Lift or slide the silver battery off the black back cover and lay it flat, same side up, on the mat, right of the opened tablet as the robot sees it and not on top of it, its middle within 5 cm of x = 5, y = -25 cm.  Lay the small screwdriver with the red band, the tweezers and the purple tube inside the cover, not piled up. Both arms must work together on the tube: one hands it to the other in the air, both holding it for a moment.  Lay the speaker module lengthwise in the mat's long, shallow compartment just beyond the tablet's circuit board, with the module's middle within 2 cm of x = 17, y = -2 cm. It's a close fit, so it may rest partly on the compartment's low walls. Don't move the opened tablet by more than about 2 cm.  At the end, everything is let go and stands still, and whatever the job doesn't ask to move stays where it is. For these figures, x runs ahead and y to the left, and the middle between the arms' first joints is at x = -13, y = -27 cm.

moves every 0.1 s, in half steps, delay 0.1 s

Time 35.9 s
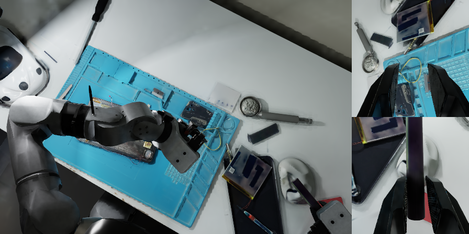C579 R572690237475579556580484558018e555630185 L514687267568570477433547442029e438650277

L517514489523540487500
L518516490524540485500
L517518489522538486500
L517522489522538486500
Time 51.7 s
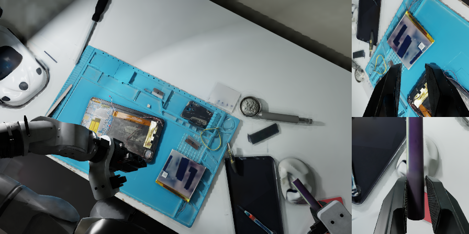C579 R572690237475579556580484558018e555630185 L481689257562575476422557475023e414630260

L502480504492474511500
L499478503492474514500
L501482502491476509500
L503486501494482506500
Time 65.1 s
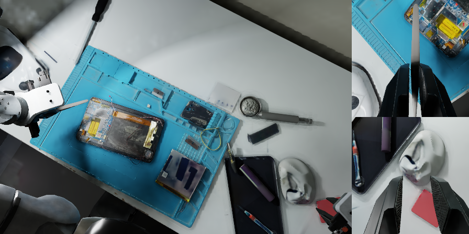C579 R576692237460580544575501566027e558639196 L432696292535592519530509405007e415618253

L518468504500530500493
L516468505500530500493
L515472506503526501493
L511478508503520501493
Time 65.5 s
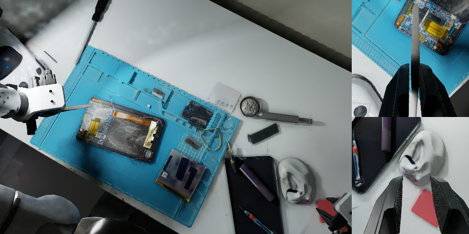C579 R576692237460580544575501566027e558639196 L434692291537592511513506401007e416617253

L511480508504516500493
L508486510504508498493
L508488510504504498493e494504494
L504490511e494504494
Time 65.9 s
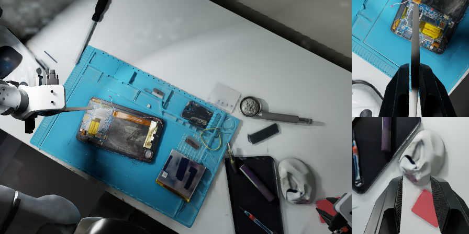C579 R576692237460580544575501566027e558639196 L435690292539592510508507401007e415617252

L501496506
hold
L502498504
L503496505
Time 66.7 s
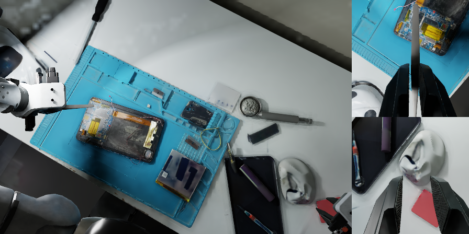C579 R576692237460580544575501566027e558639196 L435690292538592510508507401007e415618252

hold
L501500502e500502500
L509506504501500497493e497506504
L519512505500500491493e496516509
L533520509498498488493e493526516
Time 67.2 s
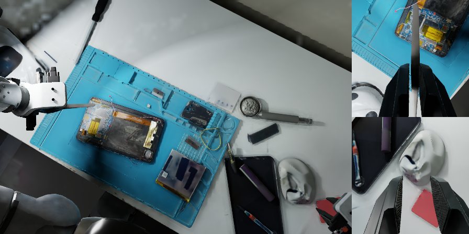C579 R576692237460580544575501566027e558639196 L437691292540591510508507401007e414619253

L543524513498496483493e493534520
L555530513496496480493e494542526
L569534512494498476493e500548532
L584536511491500475493e505554538
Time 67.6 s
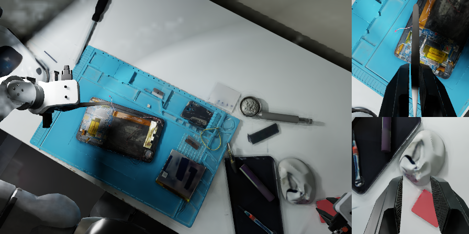C579 R576692237460580544575501566027e558639196 L449697295553585507508503400007e414628258

L597534510491500475493e512558542
L610528508491502475493e522558545
L626522501491506475493e533558548
L637516495489512476493e547554552
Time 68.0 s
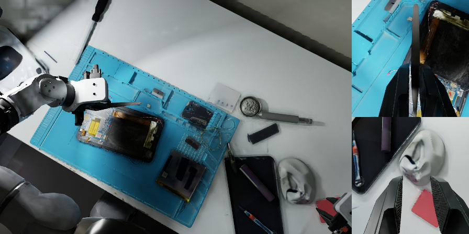C579 R576692237460580544575501566027e558639196 L467701296564577502504498400007e418637265

L638516481488514482493e559552552
L647508472490518482493e571544550
L648502457491522487493e580538545
L652492444493528488493e591530541
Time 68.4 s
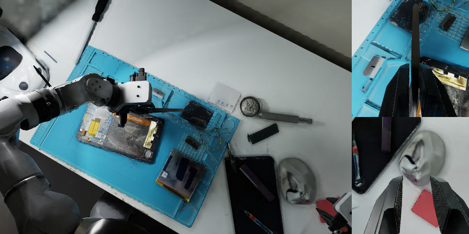C579 R576692237460580544575501566027e558639196 L497704289572568486489492401007e432646275

L646486433496530493493e599520534
L640480423500532496493e604508527
L630476412504534498493e608498518
L614478405507536501493e607492507
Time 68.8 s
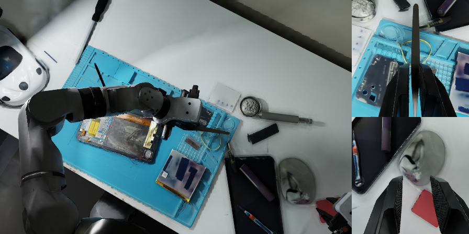C579 R576692237460580544575501566027e558639196 L519702278570566473471492405007e448648279

L602478400510536501493e605484497
L586480400514536504493e601480488
L572482403517534506493e594476480
L557486409519530505493e586474473
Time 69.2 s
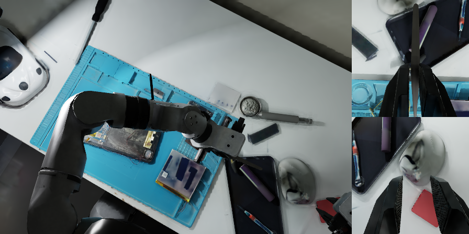C579 R576692237460580544575501566027e558639196 L536699258560571463448500415007e467645277

L547488412519530505493e577472469
L534492422519528505493e568474465
L527494433519524505493e557476466
L519496444518518504493e546480468
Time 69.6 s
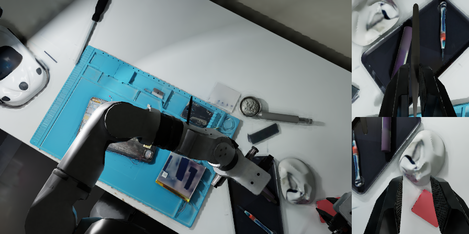C579 R576692237460580544575501566027e558639196 L542698247552577463436506424007e478642273

L514496451515516503493e537482473
L510496465513512502493e527486478
L506496478509508500493e517490486
L504494486504506500493e510494492
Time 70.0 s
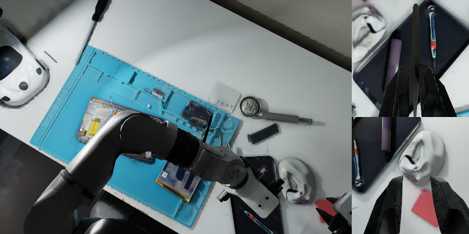C579 R576692237460580544575501566027e558639196 L543699241548581466431511429007e483640269

L504494491
L503492489
L506490490
L504490491
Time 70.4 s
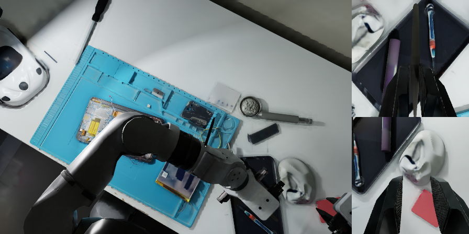C579 R576692237460580544575501566027e558639196 L543699241547581466430511429007e484640268

L503492494
L502496495
L500498496
L500498496
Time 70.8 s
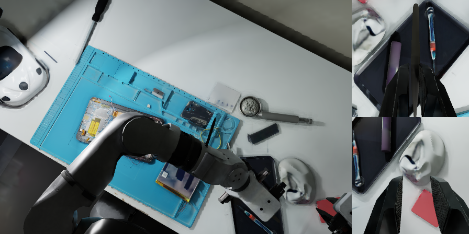C579 R576692237460580544575501566027e558639196 L544698240548581466430512430007e484640268

hold
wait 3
L501510497
L503520496
L505532497
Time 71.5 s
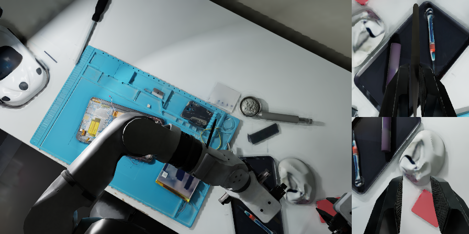C579 R576692237460580544575501566027e558639196 L544698238547581464428511431007e484641267

L507538505
L508538507
L507530508
L504530507
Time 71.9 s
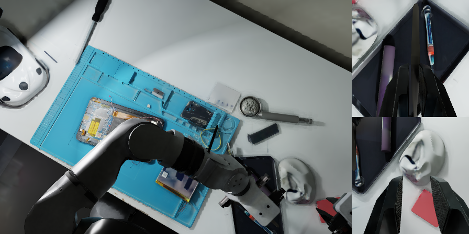C579 R576692237460580544575501566027e558639196 L545704237547581464428511431007e486644266

L504534507
L504538507
L505532509
L503532510
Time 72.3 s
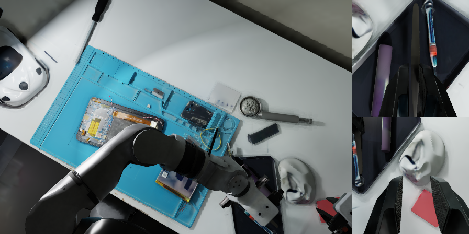C579 R576692237460580544575501566027e558639196 L546709237547580464429512431007e486648264

L500532509
L499524510
L499520510
L498520508
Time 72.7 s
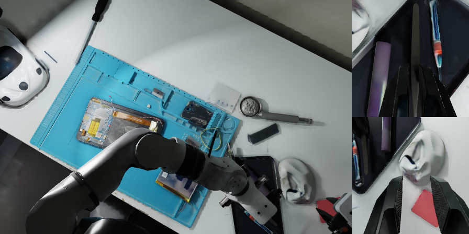C579 R576692237460580544575501566027e558639196 L546712237548580465429512431007e487650263

L497520506
L497514506
L497508506501498502514
L498508505501498502510
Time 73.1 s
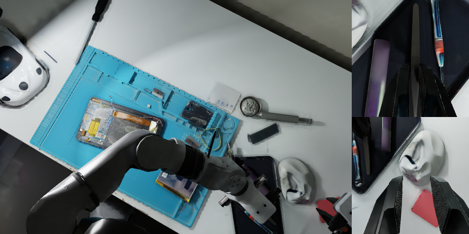C579 R576692237460580544575501566027e558639196 L546713238548580465429512431013e487651262

L498508505501498502507
L498506505
L496504502
hold
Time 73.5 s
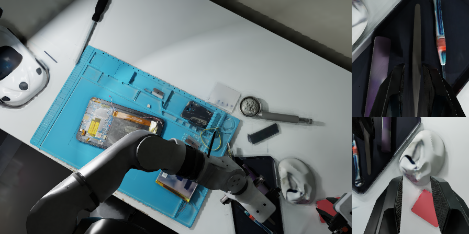C579 R576692237460580544575501566027e558639196 L546714238548581466429512430017e486651262

L498490501
L499480498
L499468498498500501528
L501462490497500499528
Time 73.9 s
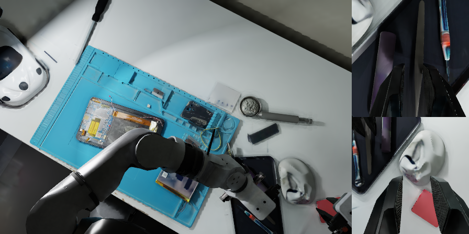C579 R576692237460580544575501566027e558639196 L546712240548581467430513430028e486650263

L499462489497500499516
L499466489
L499470489
L500480491
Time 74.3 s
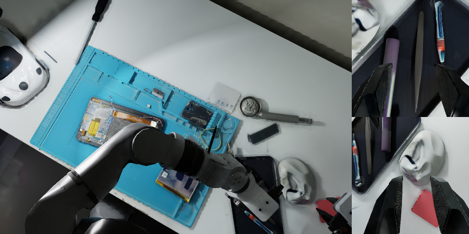C579 R576692237460580544575501566027e558639196 L546707240548581467430513429044e486647265

L501488493
L502492495
L502492495
L502492495
L502492495
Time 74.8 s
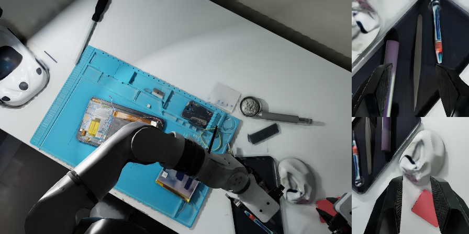C579 R576692237460580544575501566027e558639196 L546706239548581467430512429044e486646265

L502494495
L500496496
hold
hold
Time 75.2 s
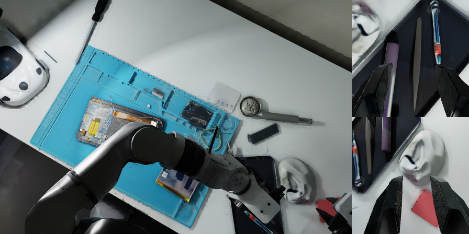C579 R576692237460580544575501566027e558639196 L546705238548581466430512430044e486645265

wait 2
L507498505499496498500e500502500
L521492513496484493500e498506501
L541484530492466486500e496512502
L553480551488446482500e494520501
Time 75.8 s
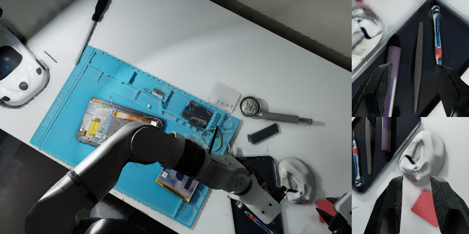C579 R576692237460580544575501566027e558639196 L550703240556577470439514422044e485647265

L558478576487428480500e492526502
L550480596484416484500e489528501
L534488611484410488500e489530501
L513500619484408495500e488530500
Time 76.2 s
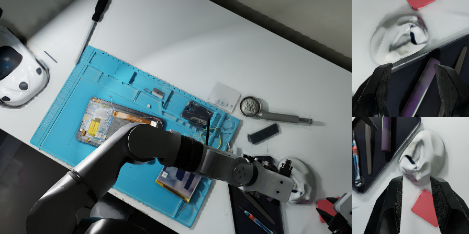C579 R576692237460580544575501566027e558639196 L557700253571570491477511403044e484651265

L491514617483412502500e488528500
L472524607484418509500e490526499
L461530586484432513500e490522499
L460530563487446514500e492518498
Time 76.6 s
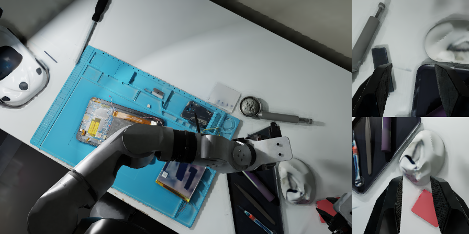C579 R576692237460580544575501566027e558639196 L554703271567572519526502403044e482655265

L471522539492466511500e496512497
L483514519497484506500e499506498
L492510507497494504500
L496508497
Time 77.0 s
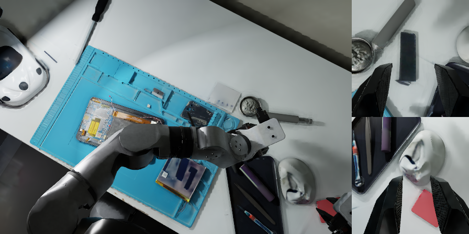C579 R576692237460580544575501566027e558639196 L551705276560575526540500408044e481656265

L496508500
L496506497
L497508499
L497506499
L498506501
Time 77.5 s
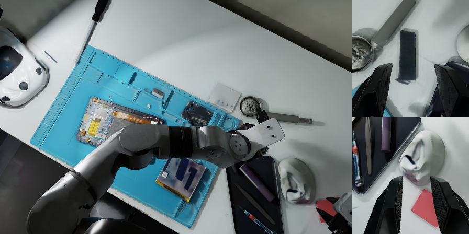C579 R576692237460580544575501566027e558639196 L551706276560576526540500409044e481657265

L499504498
hold
hold
hold
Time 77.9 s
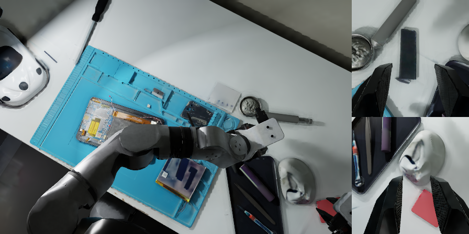C579 R576692237460580544575501566027e558639196 L551706276559576526540500408044e481657265

hold
L499510503502500499496
L499518507502500499495
L500526512
L501528513
L499528514
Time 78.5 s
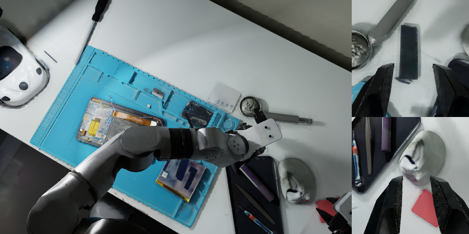C579 R576692237460580544575501566027e558639196 L550711277560576526540499408040e482658264

L498526513
L499524510
L499522507
L499520507
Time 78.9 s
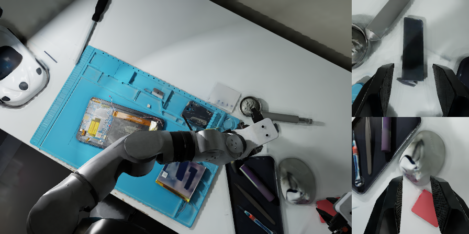C579 R576692237460580544575501566027e558639196 L550715277560576526540499408040e483660262

L498512505
L497506506
L496506502502502504460
L495506503502502504460
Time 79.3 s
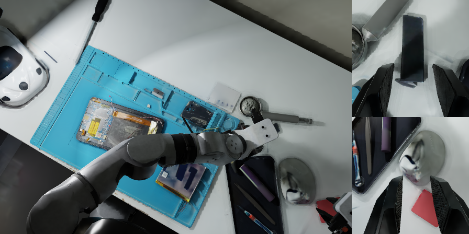C579 R576692237460580544575501566027e558639196 L551715278561575526541499409025e483660261

L494506501500502504475
L494508494497502504494
L495506496
L497506495
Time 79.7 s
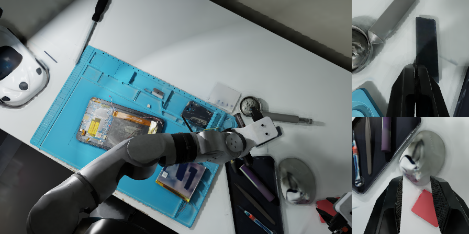C579 R576692237460580544575501566027e558639196 L551715279561575527541500409000e483660261

L497504495
L498494496
L496482497
L495472498500504504500
L499462498502508504500
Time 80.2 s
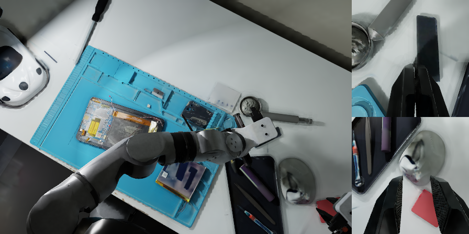C579 R576692237460580544575501566027e558639196 L548715278556579526539502408000e483658263

L504456500503508501500
L506452503504512500500
L502454504505518504500
L503456505505518504500
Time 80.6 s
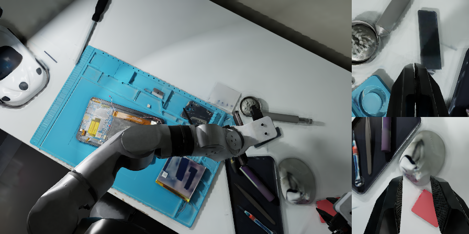C579 R576692237460580544575501566027e558639196 L546711279554581524532506406000e482656266

L498460505505520504500
L498460505503520505500
L495454507506522506500
L502464504505516502500
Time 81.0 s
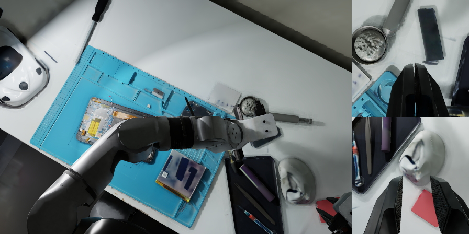C579 R576692237460580544575501566027e558639196 L543706280550585517519509402000e481650268

L500466509505516502500
L502460508506520503500
L502458512506516503500
L501464511505516502500
